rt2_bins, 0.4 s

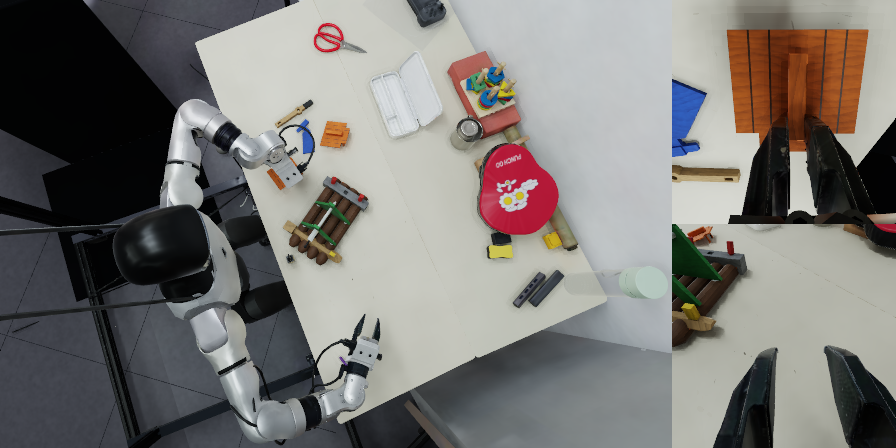R 294 -250 120, 59 72 -37, 77 -64 0, 29. L 226 221 63, 1 4 -100, -96 -27 -2, 9. Camera 240 -160 1040, 7 17 -98, 93 -37 0

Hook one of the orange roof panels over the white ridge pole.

0 128 128 128 128 128 128 164 128 127 130 129 125 119 255
